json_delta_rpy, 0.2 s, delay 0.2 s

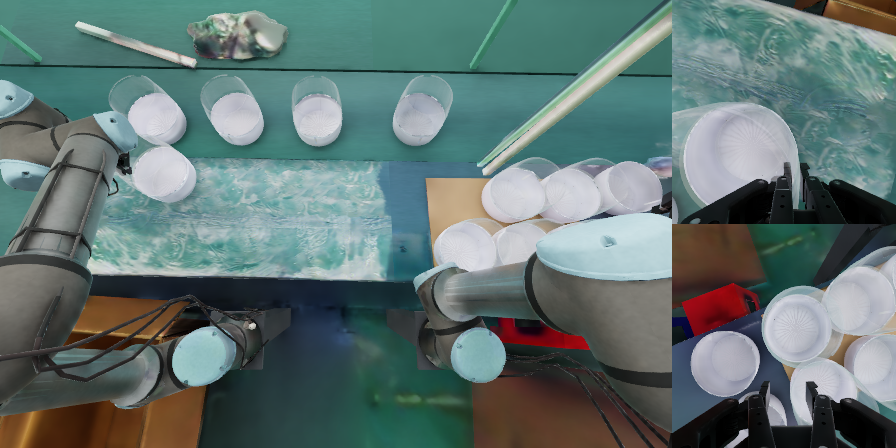R 310 -755 268, 0 0 -100, 39 92 0, 44. L 475 610 153, 0 0 -100, -23 97 0, 12. Camera 140 8 910, 23 0 -97, 0 -100 0

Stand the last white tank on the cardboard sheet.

{"left": {"position": {"x": 5.8, "y": -78.4, "z": 0.4}, "rotation": {"roll": 0.0, "pitch": -0.1, "yaw": -7.3}, "grip": 0.00}}
